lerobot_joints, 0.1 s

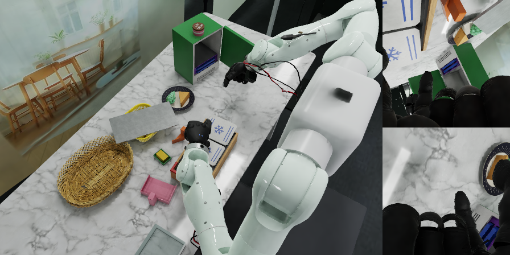R joints -61 -9 29 -122 82 40 -39, 381 -262 134, 46 73 -50, -25 65 72, 47, tips -7 -114 203, -5 -173 194, -9 -130 105, 7 -131 92, 23 -123 99. L joints 90 -50 -52 -110 89 -20 9, 341 -4 121, 13 -42 -90, 60 -69 41, 58, tips -44 110 208, -44 184 193, -21 130 100, -12 126 86, 11 123 92. Camera 24 545 1079, 32 -48 -82, -83 -55 0
{"right_j1.pos": -60.6, "right_j2.pos": -8.7, "right_j3.pos": 28.9, "right_j4.pos": -121.5, "right_j5.pos": 82.0, "right_j6.pos": 39.8, "right_j7.pos": -39.3, "right_grip.pos": 51, "right_thumb_x.pos": -6.9, "right_thumb_y.pos": -113.6, "right_thumb_z.pos": 202.6, "right_index_x.pos": -4.8, "right_index_y.pos": -172.5, "right_index_z.pos": 193.6, "right_middle_x.pos": -9.5, "right_middle_y.pos": -130.2, "right_middle_z.pos": 105.4, "right_ring_x.pos": 6.8, "right_ring_y.pos": -131.2, "right_ring_z.pos": 92.5, "right_little_x.pos": 23.3, "right_little_y.pos": -123.2, "right_little_z.pos": 99.1, "left_j1.pos": 89.8, "left_j2.pos": -50.3, "left_j3.pos": -52.2, "left_j4.pos": -109.7, "left_j5.pos": 88.5, "left_j6.pos": -20.3, "left_j7.pos": 8.6, "left_grip.pos": 62, "left_thumb_x.pos": -44.2, "left_thumb_y.pos": 110.3, "left_thumb_z.pos": 208.0, "left_index_x.pos": -43.6, "left_index_y.pos": 184.1, "left_index_z.pos": 192.9, "left_middle_x.pos": -20.7, "left_middle_y.pos": 129.5, "left_middle_z.pos": 99.8, "left_ring_x.pos": -11.7, "left_ring_y.pos": 125.7, "left_ring_z.pos": 85.6, "left_little_x.pos": 10.8, "left_little_y.pos": 122.6, "left_little_z.pos": 92.0}

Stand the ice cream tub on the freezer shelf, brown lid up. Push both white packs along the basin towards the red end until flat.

{"right_j1.pos": -59.6, "right_j2.pos": -8.4, "right_j3.pos": 29.8, "right_j4.pos": -124.1, "right_j5.pos": 80.3, "right_j6.pos": 40.5, "right_j7.pos": -47.2, "right_grip.pos": 64, "right_thumb_x.pos": -10.8, "right_thumb_y.pos": -109.8, "right_thumb_z.pos": 203.5, "right_index_x.pos": -7.1, "right_index_y.pos": -176.5, "right_index_z.pos": 194.5, "right_middle_x.pos": -9.5, "right_middle_y.pos": -130.3, "right_middle_z.pos": 105.4, "right_ring_x.pos": 6.8, "right_ring_y.pos": -131.2, "right_ring_z.pos": 92.5, "right_little_x.pos": 23.3, "right_little_y.pos": -123.2, "right_little_z.pos": 99.1, "left_j1.pos": 89.8, "left_j2.pos": -50.3, "left_j3.pos": -52.2, "left_j4.pos": -109.7, "left_j5.pos": 88.5, "left_j6.pos": -20.3, "left_j7.pos": 8.6, "left_grip.pos": 63, "left_thumb_x.pos": -44.2, "left_thumb_y.pos": 110.6, "left_thumb_z.pos": 208.0, "left_index_x.pos": -43.6, "left_index_y.pos": 184.1, "left_index_z.pos": 192.9, "left_middle_x.pos": -20.7, "left_middle_y.pos": 129.5, "left_middle_z.pos": 99.8, "left_ring_x.pos": -11.7, "left_ring_y.pos": 125.7, "left_ring_z.pos": 85.6, "left_little_x.pos": 10.7, "left_little_y.pos": 122.6, "left_little_z.pos": 91.9}
